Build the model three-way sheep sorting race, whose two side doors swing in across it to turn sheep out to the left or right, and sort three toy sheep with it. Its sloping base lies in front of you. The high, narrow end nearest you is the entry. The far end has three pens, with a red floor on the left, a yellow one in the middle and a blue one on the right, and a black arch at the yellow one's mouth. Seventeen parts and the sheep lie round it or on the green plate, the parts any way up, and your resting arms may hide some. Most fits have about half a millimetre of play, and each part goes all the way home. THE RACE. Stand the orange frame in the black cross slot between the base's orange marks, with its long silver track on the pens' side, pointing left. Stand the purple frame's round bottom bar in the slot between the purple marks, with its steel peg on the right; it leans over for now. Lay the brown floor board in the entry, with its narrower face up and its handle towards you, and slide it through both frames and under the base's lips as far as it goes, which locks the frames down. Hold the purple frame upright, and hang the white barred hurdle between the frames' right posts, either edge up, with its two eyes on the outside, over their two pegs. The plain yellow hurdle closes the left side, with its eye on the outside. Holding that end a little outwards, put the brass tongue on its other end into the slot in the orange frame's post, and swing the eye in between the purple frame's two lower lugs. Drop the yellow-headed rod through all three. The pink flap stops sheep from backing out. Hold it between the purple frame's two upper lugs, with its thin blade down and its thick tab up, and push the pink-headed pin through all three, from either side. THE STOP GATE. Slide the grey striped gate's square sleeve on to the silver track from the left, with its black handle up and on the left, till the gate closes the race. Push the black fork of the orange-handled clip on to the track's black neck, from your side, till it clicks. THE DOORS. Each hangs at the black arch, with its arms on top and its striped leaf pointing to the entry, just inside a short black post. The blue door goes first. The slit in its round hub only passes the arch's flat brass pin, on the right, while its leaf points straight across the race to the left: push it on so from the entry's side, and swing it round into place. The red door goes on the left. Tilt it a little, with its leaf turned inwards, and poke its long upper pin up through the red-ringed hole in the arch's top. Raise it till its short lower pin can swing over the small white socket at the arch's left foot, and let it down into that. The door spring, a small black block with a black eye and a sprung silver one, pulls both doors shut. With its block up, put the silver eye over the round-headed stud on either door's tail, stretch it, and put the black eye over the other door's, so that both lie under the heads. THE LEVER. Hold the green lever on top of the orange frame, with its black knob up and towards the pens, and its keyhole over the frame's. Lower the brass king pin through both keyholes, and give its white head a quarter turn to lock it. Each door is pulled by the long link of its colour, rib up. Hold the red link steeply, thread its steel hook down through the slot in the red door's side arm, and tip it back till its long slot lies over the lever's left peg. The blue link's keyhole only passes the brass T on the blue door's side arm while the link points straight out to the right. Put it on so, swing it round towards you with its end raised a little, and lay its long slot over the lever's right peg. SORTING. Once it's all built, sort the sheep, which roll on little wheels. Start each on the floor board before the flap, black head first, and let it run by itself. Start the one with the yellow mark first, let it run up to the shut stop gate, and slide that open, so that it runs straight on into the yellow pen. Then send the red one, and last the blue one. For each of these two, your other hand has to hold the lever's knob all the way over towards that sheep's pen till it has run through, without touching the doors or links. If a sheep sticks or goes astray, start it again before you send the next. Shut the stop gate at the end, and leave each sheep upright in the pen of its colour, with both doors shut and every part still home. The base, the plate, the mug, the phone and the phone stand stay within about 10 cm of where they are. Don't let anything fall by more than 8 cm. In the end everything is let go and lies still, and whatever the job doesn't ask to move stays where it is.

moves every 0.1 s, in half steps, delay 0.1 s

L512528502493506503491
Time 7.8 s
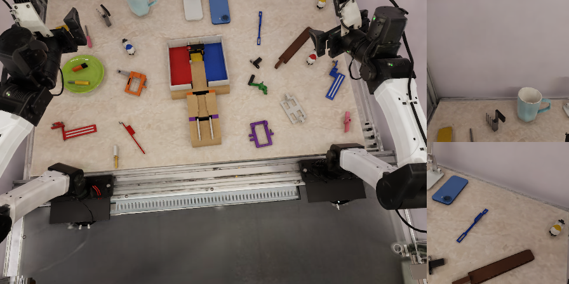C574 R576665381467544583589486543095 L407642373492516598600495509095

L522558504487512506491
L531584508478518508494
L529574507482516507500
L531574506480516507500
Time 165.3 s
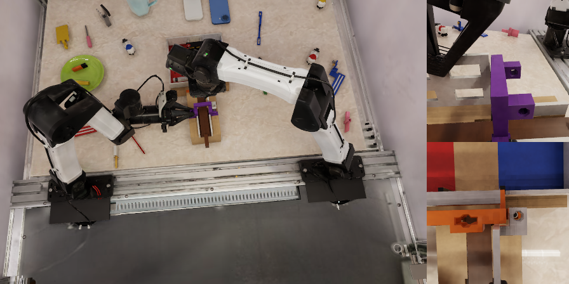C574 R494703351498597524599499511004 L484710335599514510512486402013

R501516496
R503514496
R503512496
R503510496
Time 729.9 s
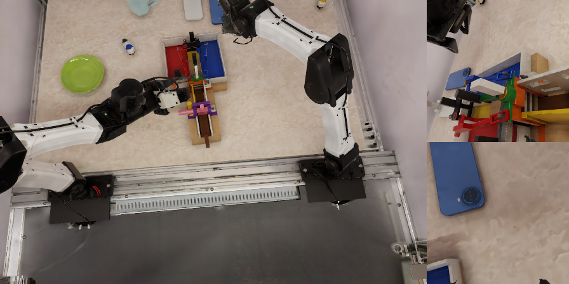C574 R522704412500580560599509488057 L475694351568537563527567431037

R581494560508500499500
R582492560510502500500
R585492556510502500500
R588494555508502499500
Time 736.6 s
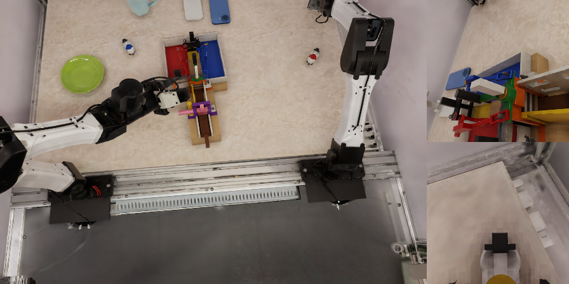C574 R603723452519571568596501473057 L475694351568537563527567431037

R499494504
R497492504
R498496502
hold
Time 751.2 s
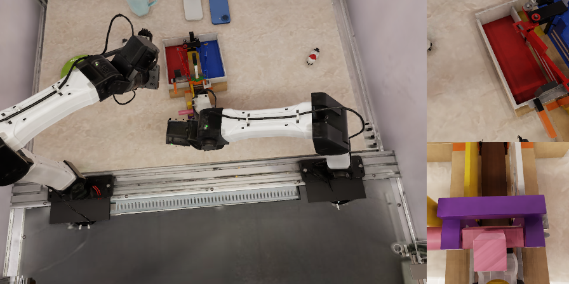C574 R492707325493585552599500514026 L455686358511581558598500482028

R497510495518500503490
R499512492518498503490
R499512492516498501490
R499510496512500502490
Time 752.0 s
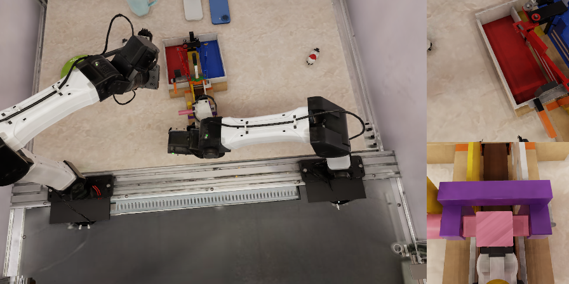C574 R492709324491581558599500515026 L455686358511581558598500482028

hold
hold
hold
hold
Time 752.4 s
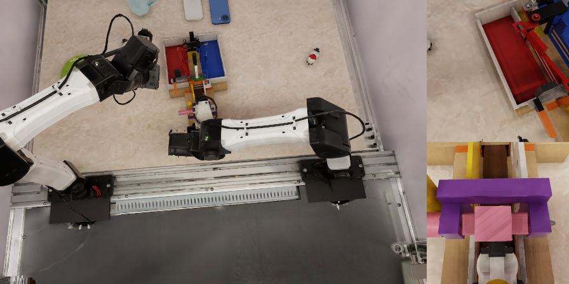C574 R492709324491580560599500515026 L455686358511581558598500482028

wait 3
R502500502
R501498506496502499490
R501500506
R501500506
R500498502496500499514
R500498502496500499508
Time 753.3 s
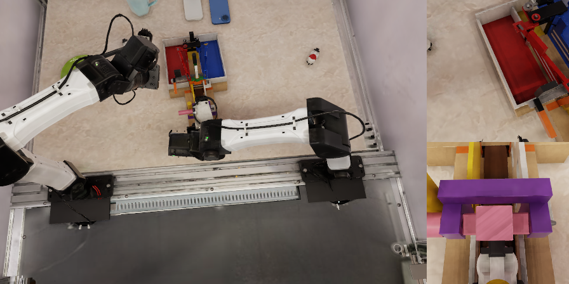C574 R492709324491579560599500515026 L455686358511581558598500482028

R498498502496500499506
hold
hold
hold
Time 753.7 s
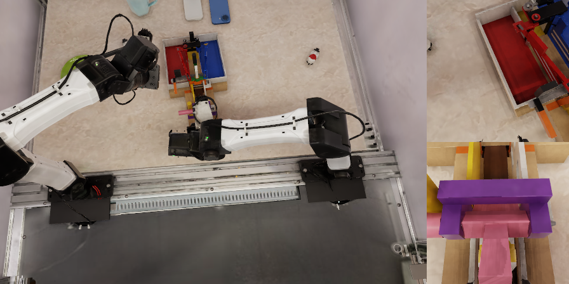C574 R492709325491579560599500514033 L455686358511581558598500482028

hold
hold
hold
hold
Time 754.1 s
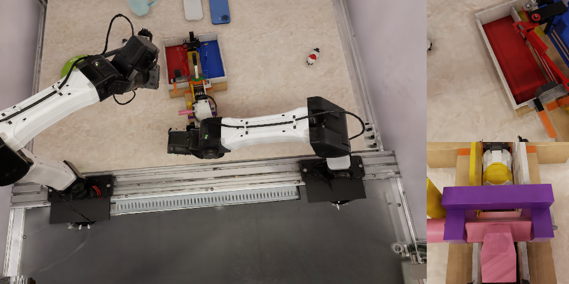C574 R491708325491580559599501514033 L455686358511581558598500482028

hold
hold
hold
hold
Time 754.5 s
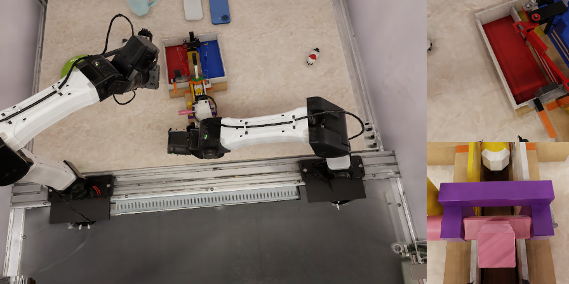C574 R492709324491581559599501514033 L455686358511581558598500482028

hold
hold
hold
hold
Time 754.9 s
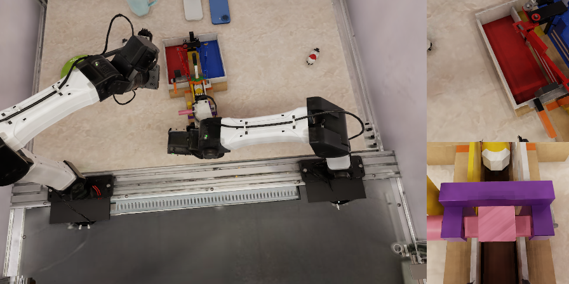C574 R492709324491581559599500514033 L455686358511581558598500482028

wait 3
R511482484499500496500
R520464467500498490500
R546452474495498483500
R570448484492500476500
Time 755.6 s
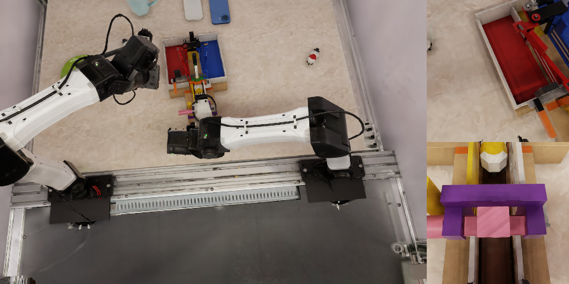C574 R492706324493581558599498515033 L455686358511581558598500482028

R570460495494502479500
R582458509491502480525
R585454524491504484525
R586460530491504484517
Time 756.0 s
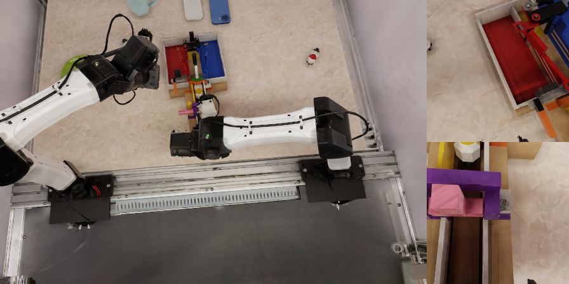C574 R500703322502583556598487516049 L455686358511581558598500482028

R592474541491506484500
R593492546491506484500
R587502547490508486500
R581504556493510493500 L522500492496490499500
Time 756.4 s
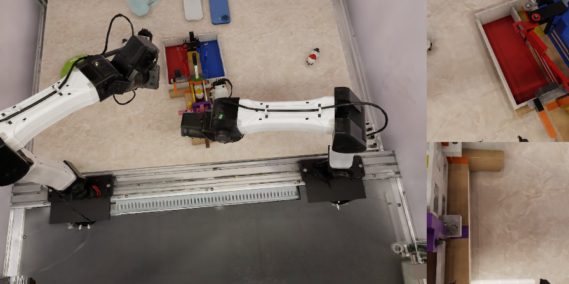C574 R511699330509584553598482512057 L455686358511581558598500482028

R572504560496510499500 L544500482494480499500
R568508561499512504500 L564500475492470499500
R563510567502514511500 L577504469494468501500
R557514567506514513500 L567512466495464503500
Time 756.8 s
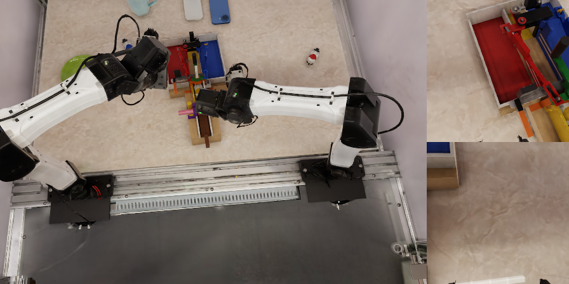C574 R522700341516585550598479504057 L462684356510581558599496487028

R554516569507514516500 L559512464497462506500
R534510549508508514500 L533508476499470506500
R532508549510508514500 L508506487501478508500
R537508552512510514500 L484508497500484510500
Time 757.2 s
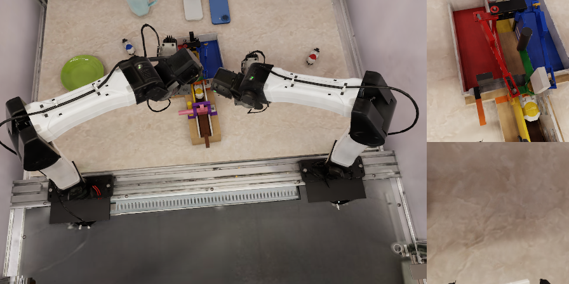C574 R531703351518585550598482495057 L475685350506582556600494499028

R552510560514514515500 L481504505502488511500
R544504551512512514500 L487504506502492509500
R544502549516512515500 L491504506502494509500
R546504549518510513500 L493504507502496509500
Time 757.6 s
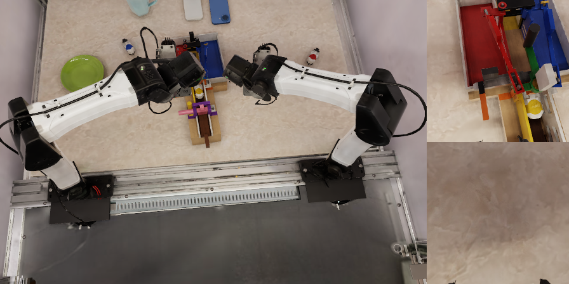C574 R539705359519584551598486487057 L473685350502582557600495503028

R561508554518514513500 L495506503501498506500
R551502546516512511500 L498504502
R549500546519512510500
R551500542521512510500
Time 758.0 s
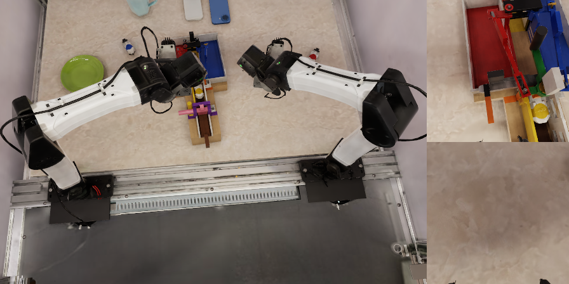C574 R547707366520582553597490480057 L472686351499582557600498504028

R571504548523516508500
R560498540521514508500
R561496534521514506500
R562496530522514504500
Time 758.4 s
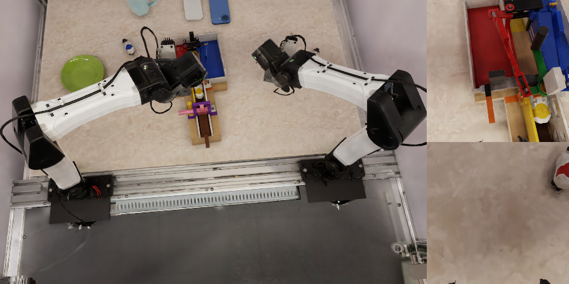C574 R557709371522580556596494471057 L472686351499582557600499504028

R578502527520518502500
R573500524518518501500
R561496519518516501500
R550492515518512501500
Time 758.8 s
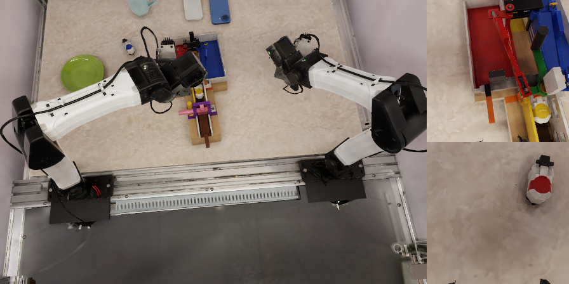C574 R567710374526578557593496464057 L472686351499582557600499504028

R548494513518510499500
R547494511518510499500
R539492509516508499500
R531492510516508499500
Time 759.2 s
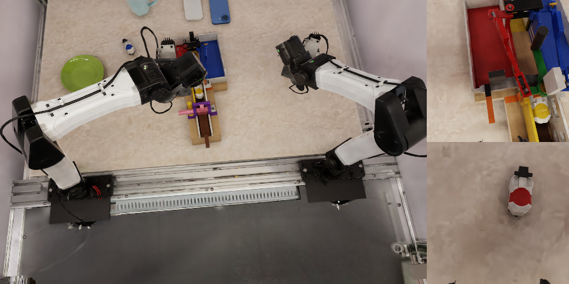C574 R573711375528576558591497459057 L472686351499582557600499504028

R527490509514508501500
R527492507514508501500
R530494505512508500500
R530494503513508498500
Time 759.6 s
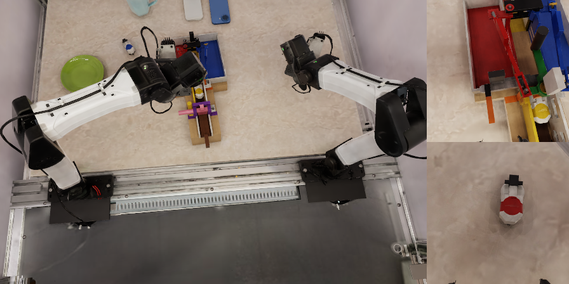C574 R576711377530575559590498457057 L472686351499582557600499504028

R522494502513506498500
R514492501513504498500
R512492500512502500500
R510492500510502500500
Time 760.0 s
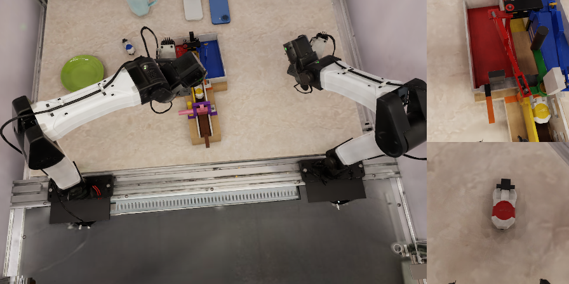C574 R578711377531574559590498456057 L472686351499582557600499504028

R510492500510502500500
R510492500510504500500
R508492499508504499500
R506494503506502499500
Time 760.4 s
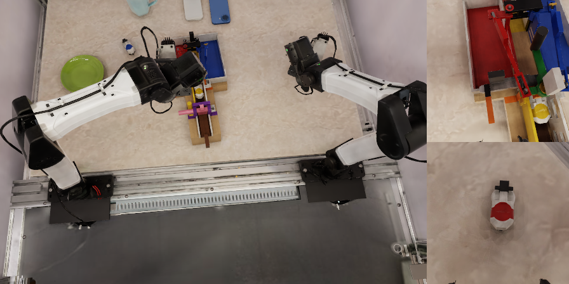C574 R578711377531573561590499455057 L472686351499582557600498504028

R504496503
hold
hold
hold
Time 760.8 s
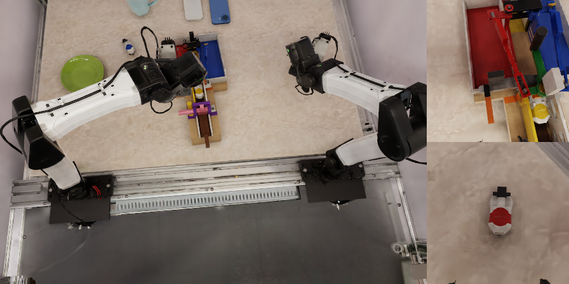C574 R579710377532571563589500455057 L473686351499582557600498504028

hold
L504518523
L507536548502502498500
L510544559
L500558565
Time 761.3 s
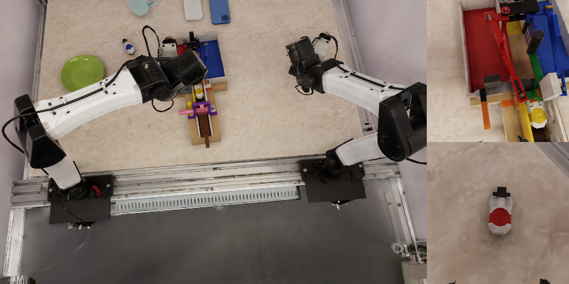C574 R579710377532571563589500455057 L474687354500582558600497504028

L495566560
L493570552
L491570549
L491564539
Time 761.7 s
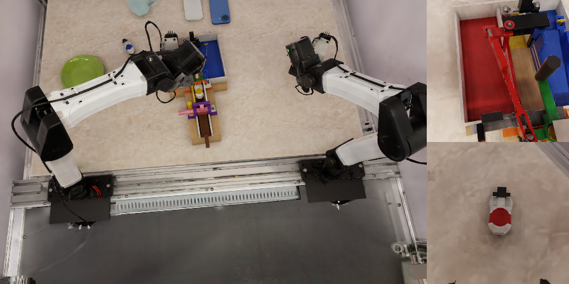C574 R579710377532571563589500455057 L473696364500581558600497505028

L492558533497502504500
L484542519
L476530508
L468520498
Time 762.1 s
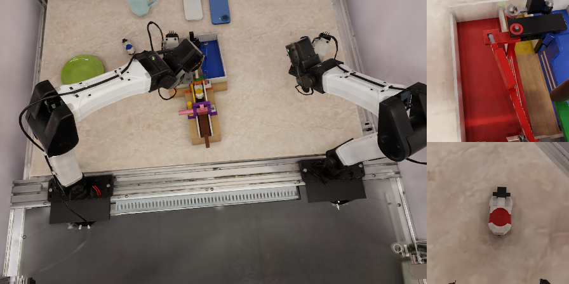C574 R579710377532571563589500455057 L472702368500582558600497504028

L462512495
L460498495
L458486496
L466480498
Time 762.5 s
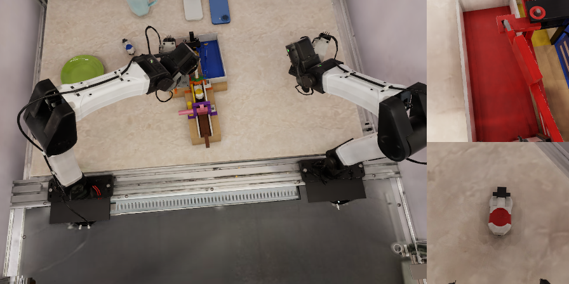C574 R579710377532571563589500455057 L469706367498583556600500504028

L470482497
L474486497
L470492495
L472490495
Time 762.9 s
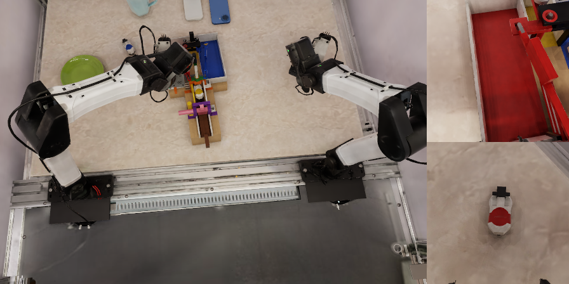C574 R579710377532571563589500455057 L466705367499583556600499504028

L472488497
L474488495
L474490495
L472490495
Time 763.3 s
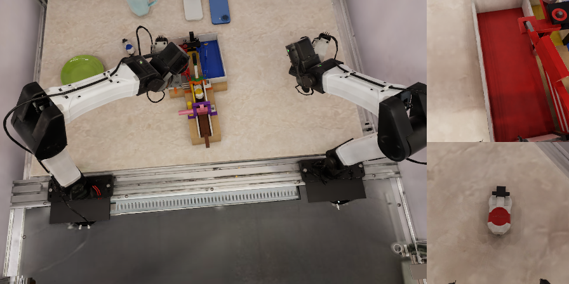C574 R579710377532571562589500455057 L464705366499583556600499504028

L476490496
L480490496
L484490497
L484490497
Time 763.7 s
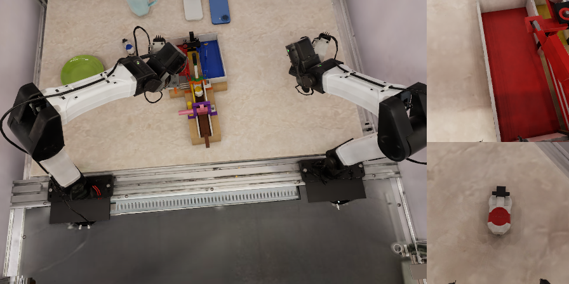C574 R579710377532571562589500455057 L462705366499583556600499503028

L486490497
L492492499
hold
hold
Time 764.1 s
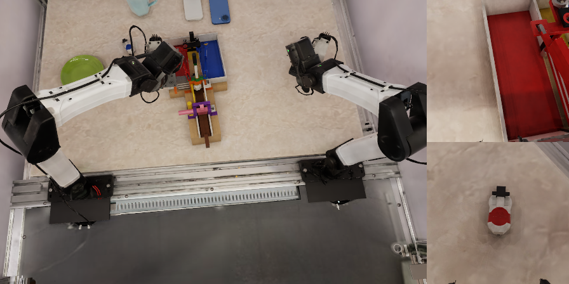C574 R579710377532571562589500455057 L460703366500582557600498504028

L500506498
L500504498
hold
hold
